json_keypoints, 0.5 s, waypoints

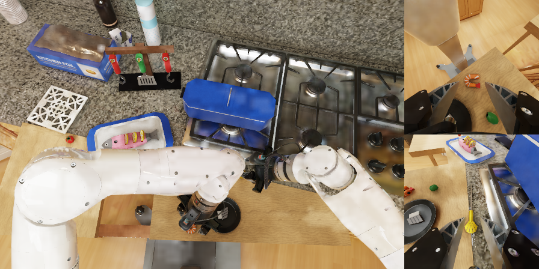R 399 -181 52, 18 59 -79, 96 -29 0, 33. L 224 -23 49, -32 25 -91, 61 79 1, 55. Camera 174 -56 849, 40 2 -92, 5 -100 0
{"right": {"points": [376.8, -251.5, 146.9, 373.4, -173.2, 52.2, 424.1, -188.7, 52.4]}, "left": {"points": [262.2, -53.4, 159.1, 246.8, 6.5, 49.6, 201.1, -52.8, 49.2]}}

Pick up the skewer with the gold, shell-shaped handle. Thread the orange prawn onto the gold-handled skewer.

{"right": {"points": [380.4, -236.2, 103.8, 377.2, -157.8, 9.4, 426.9, -172.9, 9.3]}, "left": {"points": [254.2, -46.8, 124.7, 238.4, 13.4, 15.4, 192.4, -46.6, 15.2]}}
